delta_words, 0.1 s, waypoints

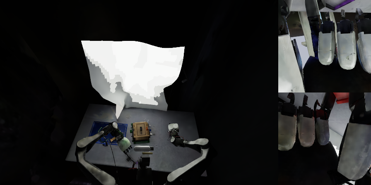R 326 1195 471, -35 94 6, -20 -1 -98, 28, tips 43 99 69, 47 45 75, 26 76 6, 41 75 -7, 54 72 -21. L -137 1150 328, -42 84 -34, 72 8 -69, 25, tips 45 -96 68, 45 -45 69, 25 -71 7, 30 -78 -18, 50 -69 -22. Camera 1209, 0 77 64, 100 -1 0

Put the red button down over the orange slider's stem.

R left 4 up 39 away 2 tipaway 0 close 28 L right 0 tipaway 0 open 5t500502500i500498499r500500500
